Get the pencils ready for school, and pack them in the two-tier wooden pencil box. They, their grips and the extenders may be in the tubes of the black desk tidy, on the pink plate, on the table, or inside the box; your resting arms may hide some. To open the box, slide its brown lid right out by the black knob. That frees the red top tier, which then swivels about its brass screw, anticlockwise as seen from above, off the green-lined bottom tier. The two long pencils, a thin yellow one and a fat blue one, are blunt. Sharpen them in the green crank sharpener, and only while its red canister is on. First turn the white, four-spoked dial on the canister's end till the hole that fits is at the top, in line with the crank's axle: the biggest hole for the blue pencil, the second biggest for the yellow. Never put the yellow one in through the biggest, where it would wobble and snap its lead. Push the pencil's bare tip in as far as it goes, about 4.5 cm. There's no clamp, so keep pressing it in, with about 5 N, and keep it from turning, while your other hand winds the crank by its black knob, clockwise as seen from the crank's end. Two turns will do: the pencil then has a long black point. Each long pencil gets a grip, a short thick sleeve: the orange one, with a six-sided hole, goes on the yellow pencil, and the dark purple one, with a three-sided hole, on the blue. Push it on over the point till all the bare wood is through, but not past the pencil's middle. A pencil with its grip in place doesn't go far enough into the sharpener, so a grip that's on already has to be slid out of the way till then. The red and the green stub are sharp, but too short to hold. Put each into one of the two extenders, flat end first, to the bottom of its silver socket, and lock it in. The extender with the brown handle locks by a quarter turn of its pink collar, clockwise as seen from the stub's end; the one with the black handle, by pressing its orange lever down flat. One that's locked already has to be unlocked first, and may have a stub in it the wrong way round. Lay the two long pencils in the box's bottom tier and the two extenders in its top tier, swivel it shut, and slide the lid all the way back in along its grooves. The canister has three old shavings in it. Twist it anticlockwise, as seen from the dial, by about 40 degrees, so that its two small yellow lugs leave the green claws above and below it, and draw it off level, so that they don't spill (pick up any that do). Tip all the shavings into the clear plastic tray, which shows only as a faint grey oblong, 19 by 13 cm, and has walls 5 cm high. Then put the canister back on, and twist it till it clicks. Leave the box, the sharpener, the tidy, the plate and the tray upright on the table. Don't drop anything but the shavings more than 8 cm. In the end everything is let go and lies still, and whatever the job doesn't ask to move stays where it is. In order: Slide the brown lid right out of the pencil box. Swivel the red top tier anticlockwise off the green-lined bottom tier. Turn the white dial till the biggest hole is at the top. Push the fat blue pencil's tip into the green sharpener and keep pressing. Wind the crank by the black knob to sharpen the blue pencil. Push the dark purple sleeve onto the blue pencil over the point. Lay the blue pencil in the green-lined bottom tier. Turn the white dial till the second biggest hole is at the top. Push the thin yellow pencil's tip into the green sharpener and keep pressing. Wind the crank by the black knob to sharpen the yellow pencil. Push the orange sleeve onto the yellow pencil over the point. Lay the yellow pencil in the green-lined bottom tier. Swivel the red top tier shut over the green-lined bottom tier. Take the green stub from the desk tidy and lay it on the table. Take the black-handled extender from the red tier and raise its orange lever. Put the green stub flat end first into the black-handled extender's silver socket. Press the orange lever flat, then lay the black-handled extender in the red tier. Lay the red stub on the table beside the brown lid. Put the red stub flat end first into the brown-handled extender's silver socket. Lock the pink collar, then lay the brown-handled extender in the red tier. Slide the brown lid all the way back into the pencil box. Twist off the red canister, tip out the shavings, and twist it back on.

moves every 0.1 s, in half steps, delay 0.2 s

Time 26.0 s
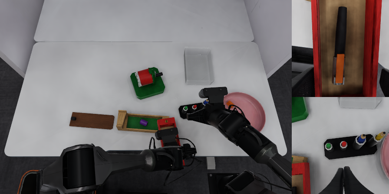C565 R552673315497587550600500507000 L526705284512597521598485514079

L500510506502492504500
L498510504502494504500
L496510504502498506507
L494510504502500506507
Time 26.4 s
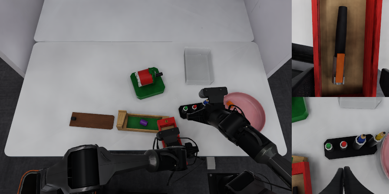C565 R552673315497587550600500507000 L527705285511597522597485520079

L494510504
L490510504502500506500
L492508504
L494506504
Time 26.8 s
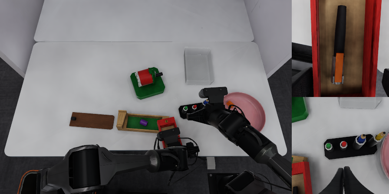C565 R552673315497587550600500507000 L527705285510597522597486520085

L496504502
hold
hold
hold
